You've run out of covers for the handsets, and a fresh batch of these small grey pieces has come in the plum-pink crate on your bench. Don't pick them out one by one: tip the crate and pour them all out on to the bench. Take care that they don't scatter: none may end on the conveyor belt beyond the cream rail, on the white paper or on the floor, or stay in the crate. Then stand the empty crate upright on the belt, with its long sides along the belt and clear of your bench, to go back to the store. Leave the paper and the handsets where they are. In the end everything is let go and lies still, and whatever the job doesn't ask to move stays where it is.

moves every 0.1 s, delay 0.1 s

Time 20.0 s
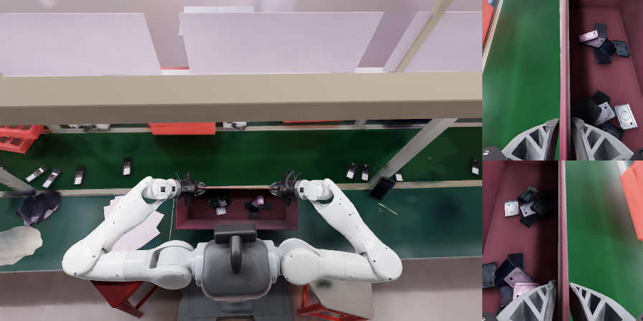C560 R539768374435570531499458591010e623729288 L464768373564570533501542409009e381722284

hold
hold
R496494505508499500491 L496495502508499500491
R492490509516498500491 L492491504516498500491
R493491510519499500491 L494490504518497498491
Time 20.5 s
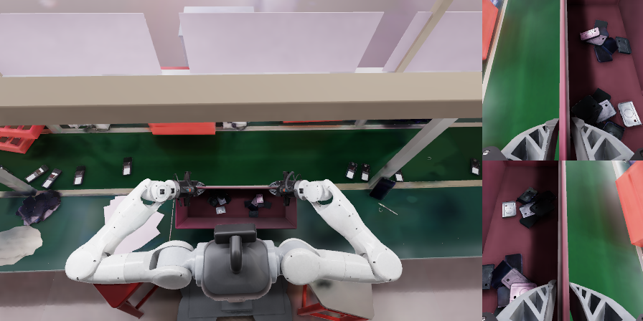C560 R537766376435565538497448585010e623730286 L462766374562566542501553415010e383732280

R494494507518499500491 L494492502518498498491
R496499505517499501491 L496497500517499499491
R498502505517500501491 L498500500517499499491
R500506507517501501491 L500504504518500499491
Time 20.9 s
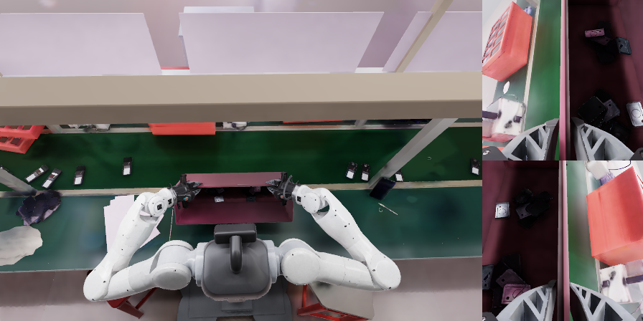C560 R534764379433552553496426567010e621734280 L460764376561552560503574433009e390752268

R501508509517501501491 L501507507518500499491
R502512508517501501491 L502511506517500500491
R502514506517501501491 L503513505516500500491
R502511503508501500491 L503510501508500499491
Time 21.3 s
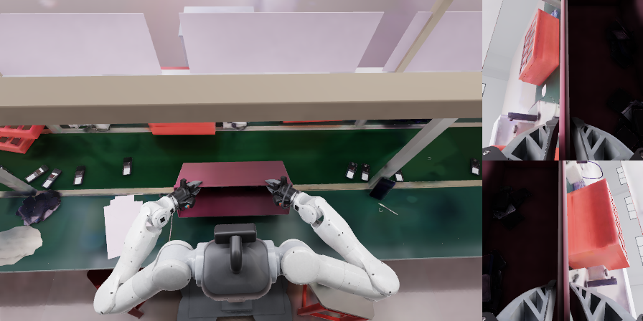C560 R534767382432534565497410544010e620736274 L460766379560534572501590456009e397759259

R503511500507501500491 L504511498506500499491e513510488
R505511500512501501491 L505511499512501500491
R505514498510501501491 L505514498511501499491
R505513499509501501491 L505514497509500499491
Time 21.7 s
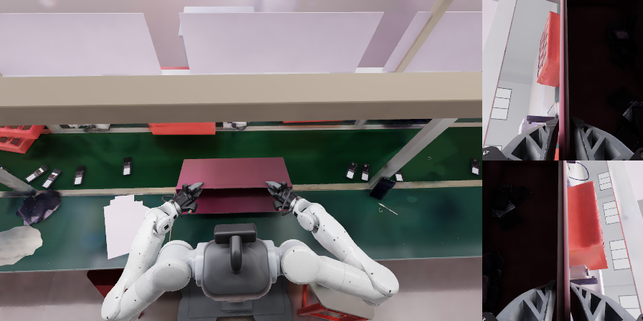C560 R535771382432524569498405531010e620736273 L461771379560524576500595469009e403763253

R506513499510500500491 L506513498509500499491
R507514499510500500491e500504502 L507514498509500499491
R505512500508500500491e500505503 L505512499508500499491
R505509500508500500491 L505511499507500498491
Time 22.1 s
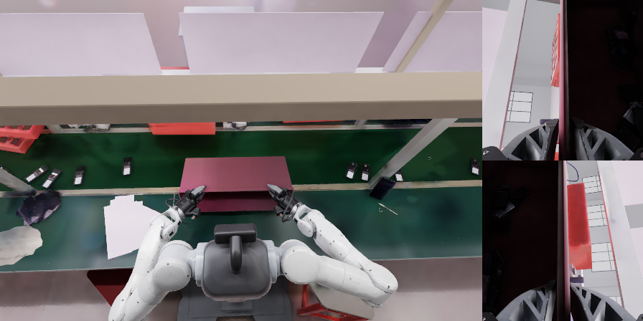C560 R537777381432514572499402518010e620737273 L463777378560515578499598482009e408767250

R505509500509501501491 L505510498508500499491
R505511500508501501491 L505512498508500499491
R505510500509500500491 L505512498509500499491
R504506501507500500491 L504508499506500499491
